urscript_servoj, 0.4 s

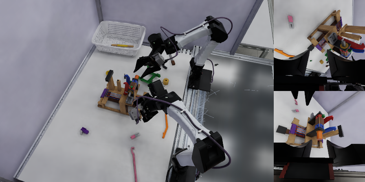R joints 19 76 45 7 -53 -68, 319 -72 210, 26 94 -23, 69 -1 73, 50. L joints -46 71 61 -49 -27 -96, 250 110 178, 64 -2 -77, 65 -52 55, 59. Camera 126 621 1074, 16 -55 -82, -96 -28 -1
servoj([0.3258, 1.3245, 0.7797, 0.1280, -0.9253, -1.1804]) # right
rq_move(105) # right
servoj([-0.8030, 1.2396, 1.0568, -0.8528, -0.4647, -1.6796]) # left
rq_move(75) # left

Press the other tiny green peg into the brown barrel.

servoj([0.3799, 1.3690, 0.7931, 0.1815, -0.8667, -1.1412]) # right
rq_move(74) # left
